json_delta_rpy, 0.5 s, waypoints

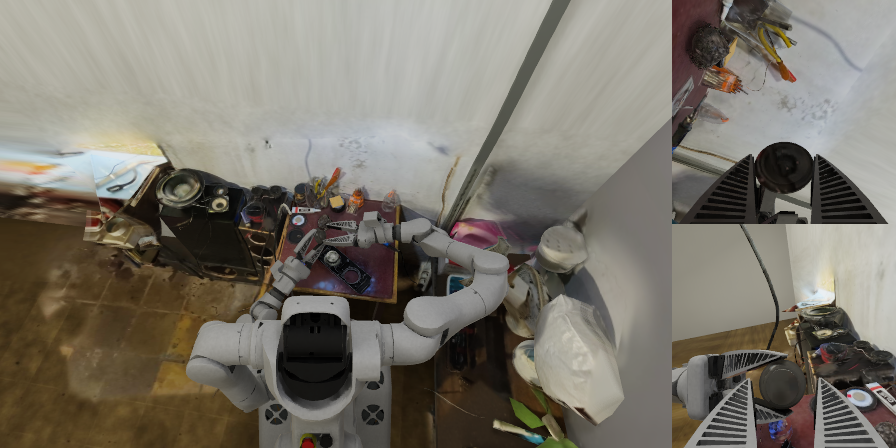R 487 -14 191, 12 96 -26, 98 -16 -14, 66. L 481 27 172, 80 -56 21, 12 49 86, 60. Camera -187 -36 1349, 53 0 -85, 0 -100 1

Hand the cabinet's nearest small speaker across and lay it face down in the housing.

{"right": {"position": {"x": 2.4, "y": 13.2, "z": -5.9}, "rotation": {"roll": -0.3, "pitch": 0.1, "yaw": 0.0}, "grip": 0.53}, "left": {"position": {"x": -0.1, "y": -0.1, "z": 0.2}, "rotation": {"roll": 0.1, "pitch": 0.0, "yaw": 0.0}, "grip": 0.45}}
